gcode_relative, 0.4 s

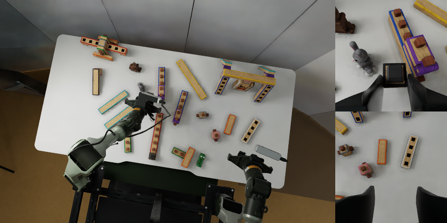R 216 -335 239, 44 -4 -90, -13 -99 -2, 45. L 391 98 76, 65 -13 -75, -10 -99 8, 31. Camera 210 -23 1295, 11 2 -99, 18 -98 0

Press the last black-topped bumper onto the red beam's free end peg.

T1 G91 G1 X0.0 Y0.0 Z0.0 A0.0 B0.0 C0.0 S46.5
T2 G91 G1 X-22.9 Y6.4 Z-3.0 A2.1 B-1.6 C12.5 S0.0
